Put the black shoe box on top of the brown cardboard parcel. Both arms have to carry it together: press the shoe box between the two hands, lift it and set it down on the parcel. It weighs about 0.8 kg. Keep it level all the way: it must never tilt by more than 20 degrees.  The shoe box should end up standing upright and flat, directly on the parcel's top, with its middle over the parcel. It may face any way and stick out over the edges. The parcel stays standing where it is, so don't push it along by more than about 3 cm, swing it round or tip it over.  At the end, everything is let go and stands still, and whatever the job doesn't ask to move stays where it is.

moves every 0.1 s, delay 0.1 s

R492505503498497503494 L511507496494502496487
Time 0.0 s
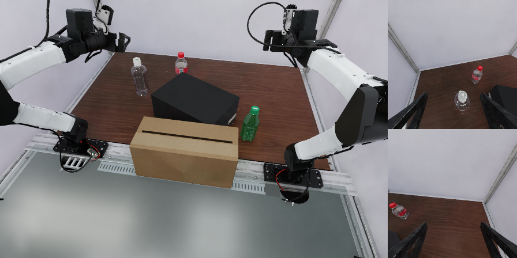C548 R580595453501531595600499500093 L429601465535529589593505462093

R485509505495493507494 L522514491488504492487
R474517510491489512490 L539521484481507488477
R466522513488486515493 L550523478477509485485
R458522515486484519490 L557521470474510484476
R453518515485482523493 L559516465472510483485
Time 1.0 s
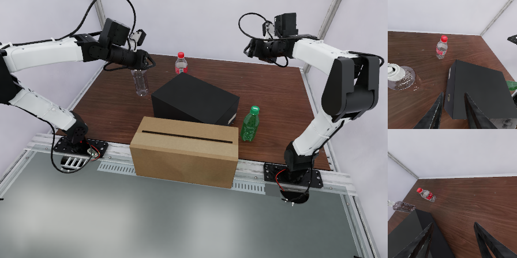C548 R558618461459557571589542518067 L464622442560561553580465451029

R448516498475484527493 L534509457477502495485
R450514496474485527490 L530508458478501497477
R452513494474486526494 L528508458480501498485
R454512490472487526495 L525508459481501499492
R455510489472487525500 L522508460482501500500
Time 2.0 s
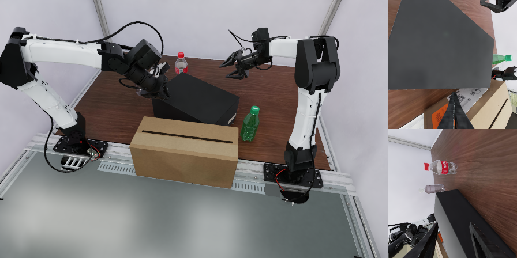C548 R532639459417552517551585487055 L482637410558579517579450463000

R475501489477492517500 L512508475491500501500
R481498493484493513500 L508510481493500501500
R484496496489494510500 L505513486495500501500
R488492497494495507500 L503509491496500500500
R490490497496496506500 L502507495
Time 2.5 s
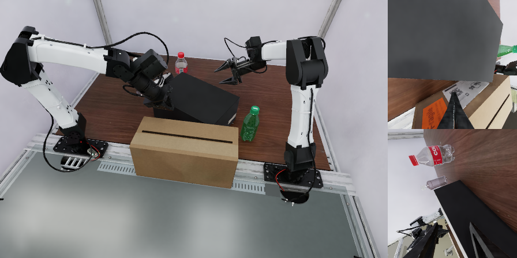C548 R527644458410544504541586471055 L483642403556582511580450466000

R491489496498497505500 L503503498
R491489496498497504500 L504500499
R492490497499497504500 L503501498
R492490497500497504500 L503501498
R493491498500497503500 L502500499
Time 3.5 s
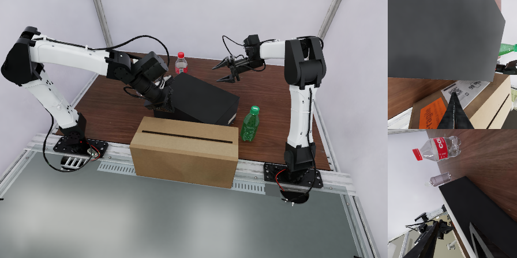C548 R524640457408540500538588471055 L484642402557582509579449467000

R501502500
hold
hold
hold
R501519499 L504509501
R500538497 L508517503
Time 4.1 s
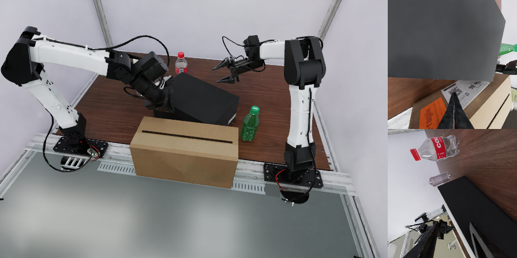C548 R524641457408540500538587470055 L484642402557582509579449467000

R498549494 L510523504499500499500
R496555490 L511523505
R492541489 L511516505499500496500
R489527489504500501500 L512510506500500496500
R489515491505501501500 L511505507500500496500
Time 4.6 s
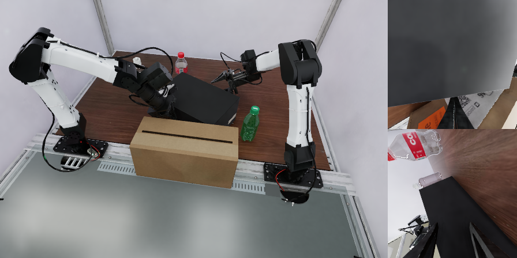C548 R523656453409540498539586468055 L486652402555583508580450467000

R490510492504502500500 L508503508500500496500
R492504492503502500500 L507500510500499497500
R493500493503502499500 L507499512
R494497491502501499500 L509496514502499498500
R495494490501500500500 L510493515503499497500
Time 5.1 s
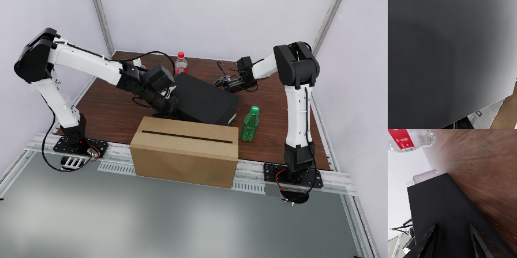C548 R519661448408539497539587469055 L488656404556583507580449469000

R490488480498496503500 L518477525508495490500
R485483468494491507500 L525463536513492484500
R479473454491485512500 L534444549519487477500
R472463441487479516500 L542425564524483469500
R472457442487479517500 L542419564524483469500
R472449445488479518500 L541414564524484469500
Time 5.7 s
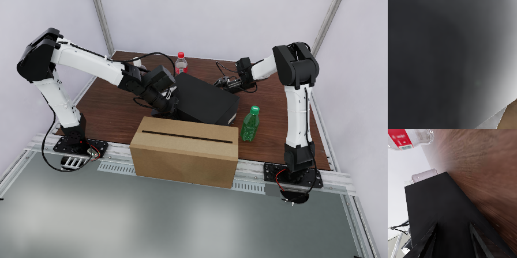C548 R519661448408539497539587470055 L488656404556583507580449470000

R472441447487479518500 L538409566524485470500
R471432450486479518500 L536403569524485472500
R470418454487480518500 L533394573524486473500
R470407458488480519500 L532385576524486473500
R470399458490480519500 L531380577524486472500
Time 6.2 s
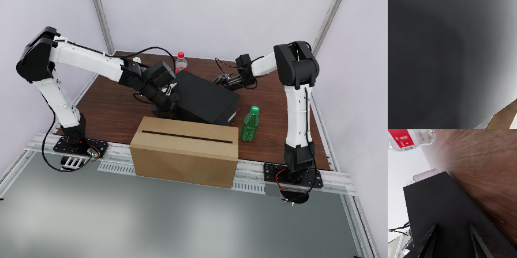C548 R519656450409540495540586467055 L488650407554584507581450469000

R470394456490480520500 L530378577525487472500
R470393453490480520500 L528379575526488472500
R470391450490480520500 L527381573526488472500
R470389446490479521500 L526382570527488471500
R470389443490479521500 L525383567527489471500
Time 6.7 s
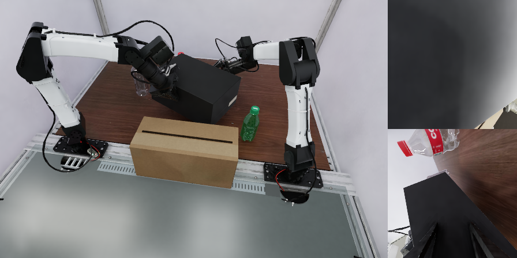C548 R518638457409541496540586468055 L488633413554584508581450469000

R470389437490478522500 L524385563527488471500
R471390431489478522500 L522385559527488471500
R472390419489477523500 L521385547528486470500
R474390408489477524500 L518384536528485469500
R476394390490475525500 L516388517528484467500
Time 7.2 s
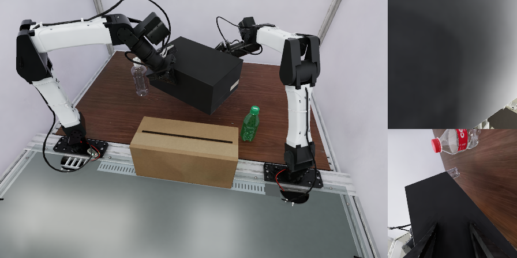C548 R518622457409540496540586469055 L487618414557582509579449466000

R478395376492474526500 L513389503528482466500
R480407365491474525500 L509400491525480466500
R484420364490474525500 L507411488522478467500
R487433368490474524500 L507423490519475469500
R489441373492474523500 L506433492518473470500
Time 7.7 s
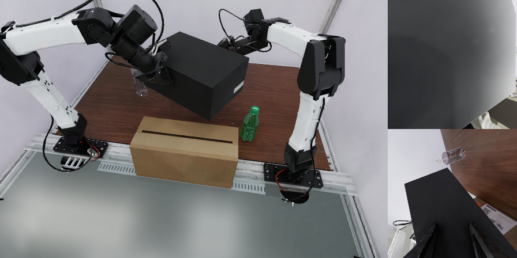C548 R517608434407537492537587468055 L485604392566575511570445456000

R492449377494474522500 L506442492516472472500
R494454379495475521500 L505448492515472473500
R497459385497475520500 L506455495514472474500
R499464392499476519500 L508461499514473475500
R500472406502478518500 L512467507514473476500
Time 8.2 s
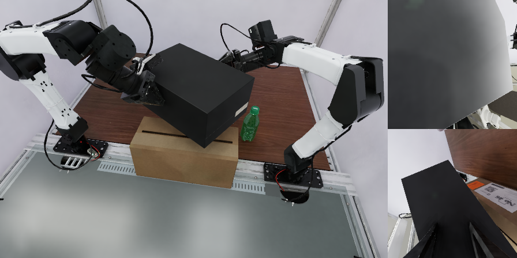C548 R517605400406530483534588466055 L481602362571569510563442449000

R500479417503480516500 L515472513513473477500
R499484430504481515500 L517475522513473477500
R499488440505482514500 L519477529513473476500
R498490451505483514500 L521477536513473475500
R498492457505484513500 L524475540512473475500
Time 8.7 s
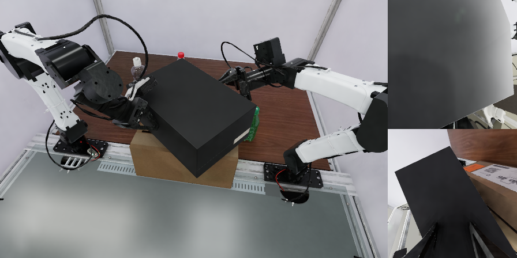C548 R517609384406526477532589468055 L479609349570570509563444446000

R498490463505485513500 L525472544512473475500
R498489467505485513500 L526469546511474474500
R498489470504486512500 L526469548512474475500
R498490471503486511500 L524470550513474476500
R498491476502489509500 L520474548513477480500
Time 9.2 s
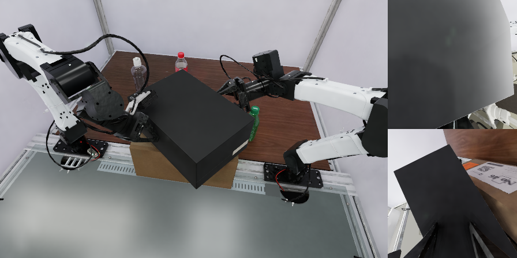C548 R517616381406526476533588466055 L479615345571570509562444446000

R499495480501492506500 L515480545514480485500
R499499490502497503500 L509485537512484489500
R500504499503502500500 L504491528510489494500
R502507506504505499500 L500494520508492496500
R503511513504508497500 L495497511506496498500
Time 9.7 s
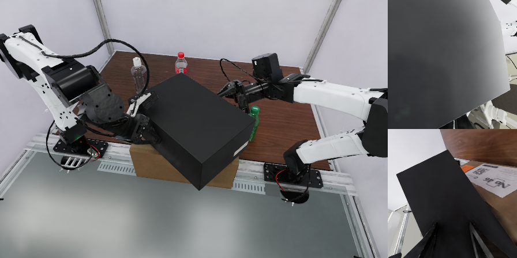C548 R517618381406527478533587464055 L480616345573568509561441447000

R503510511503507498500 L496497511506496499500
R503509509503506498500 L496497510505497499500
R503509506503505498500 L497496511505497499500
R503508505503504499500 L497496510504497499500
R503508505502504499500 L497496510504497499500
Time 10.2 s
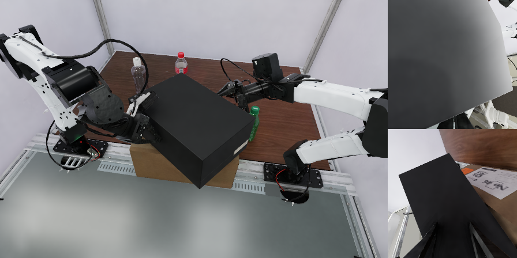C548 R517619383406528481533587464055 L480616345573567511561442447000

R503508504502504499500 L497496510504497499500
R502506504502503499500 L497497509504497499500
R501502503503502500500 L498496507503498499500
R500499502 L498496504
L499497502
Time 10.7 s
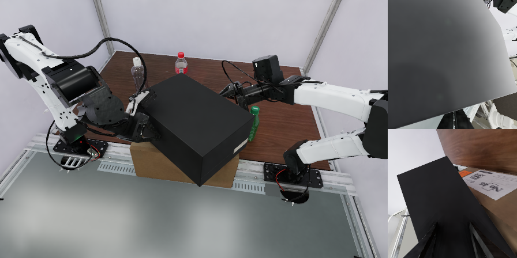C548 R518621384406530484534587464055 L480616348573567516563444446000

L499496500
L500497500
L500498499
hold
hold
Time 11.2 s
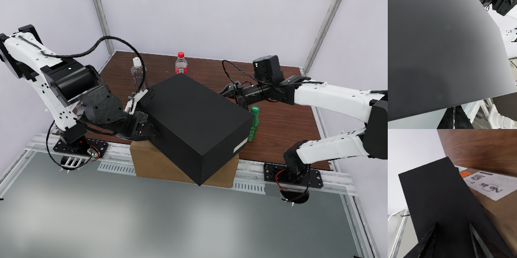C548 R518621384406530485534587465055 L479615348573566516563444446000

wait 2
R505497504 L496497495
R509495509 L492495491
R514486513499499500505 L488486487499500500523
R516477513498498500505 L487476487499499500523
R516464512498497500510 L489464490499498499540
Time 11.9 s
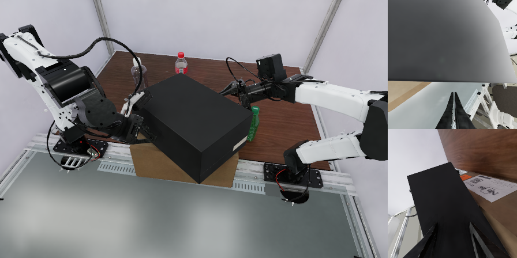C548 R522619389405530489532588466058 L476612344574566513561443445019

R517459510498496500507 L490461492501497500529
R516462505496495499508 L491469496503497502535
R514467502494495498500 L492474499504498503520
R511476497493495498505 L493482502505498504518
R508480495493495499500 L495486503505498504509
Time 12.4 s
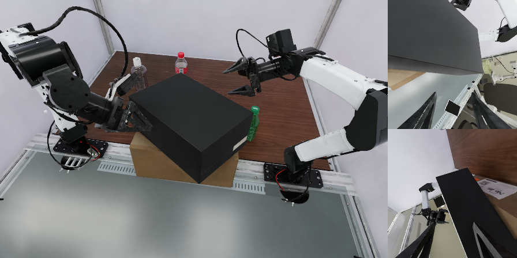C548 R527604396405530490531590469068 L473596341575565512560439448064

R505488493493496499500 L497493502504498503506
R503492492494496500500 L499501502504498503500
R501495493494497500500 L500505502504499503500
R500495495495498500500 L501504501503499502500
R500494496495498501500 L502503500
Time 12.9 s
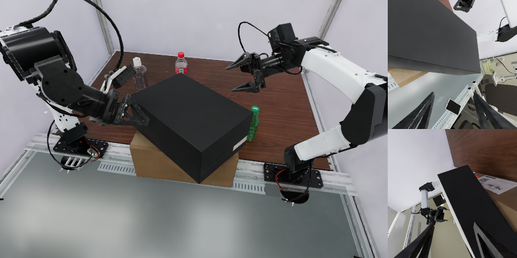C548 R529602395406531487533589468069 L472594341574566514562442447069

R500493497496498501500 L503502499
R499494497496498501500 L503502499
R500496498497499501500 L502500499
hold
L500498501
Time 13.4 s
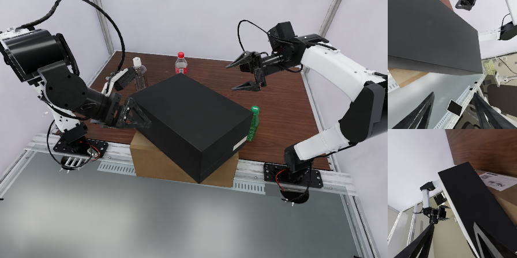C548 R529600394406529484533588465069 L472595341573566515563444446069

hold
hold
hold
hold
hold
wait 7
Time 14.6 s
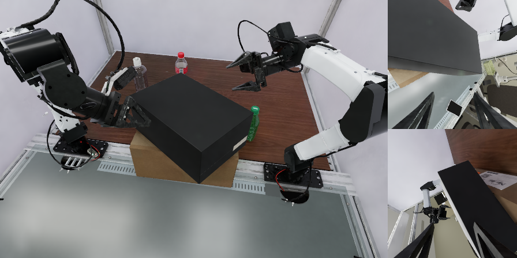C548 R529600394406529484533587464069 L472595341573566515563443446069

hold
hold
hold
hold
hold
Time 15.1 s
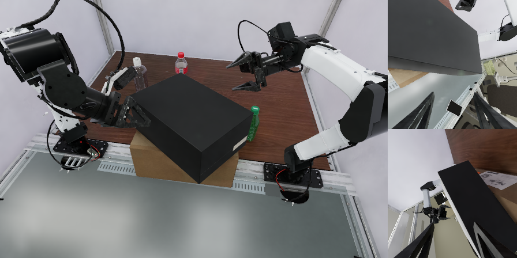C548 R529600394406529484533587464069 L472595341573566515563443446069

done
